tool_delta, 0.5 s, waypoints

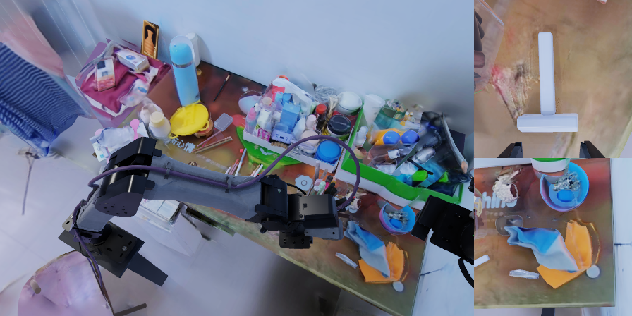R 357 487 140, 22 88 42, 87 2 -49, 90. L 160 701 204, 42 90 10, -7 14 -99, 26. Camera 800, 0 87 50, 100 0 0

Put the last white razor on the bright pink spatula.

R500500500 L516490561508504500499
